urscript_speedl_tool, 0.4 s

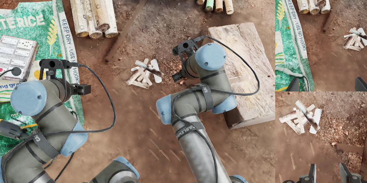R 162 903 412, -8 95 29, 89 -6 46, 41. L -239 788 315, 6 88 46, 100 -3 -6, 87. Camera 1212, -2 94 35, 100 2 0

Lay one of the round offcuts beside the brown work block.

speedl(in_tool([0.161, -0.046, 0.235, 0.24, -0.30, -0.83]), a=5) # right
rq_move(133) # right
speedl(in_tool([0.000, 0.000, 0.000, 0.00, 0.00, 0.00]), a=5) # left
rq_move(1) # left
